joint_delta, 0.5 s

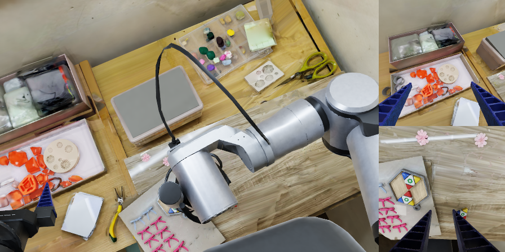R joints -71 -31 75 -117 -67 91 -1, 212 -24 57, 1 0 -100, 20 -98 1, 39. L joints 25 36 26 -141 56 59 96, 339 321 170, 78 -21 -60, -26 -97 1, 103. Camera 181 19 957, 21 -7 -97, -32 -95 0

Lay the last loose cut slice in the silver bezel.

R608377465351562505984502
